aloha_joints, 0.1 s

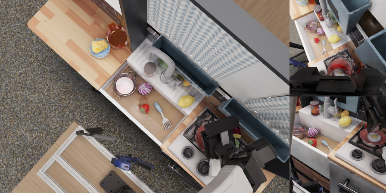R joints -20 109 85 -63 -30 -80, 355 -82 79, 22 45 -87, 88 -48 -3, 45. Camera 267 143 879, 6 6 -100, 67 -74 0
[-0.356, 1.910, 1.492, -1.100, -0.519, -1.403, 0.61]

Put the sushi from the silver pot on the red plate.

[-0.368, 1.930, 1.488, -1.078, -0.519, -1.408, 0.47]
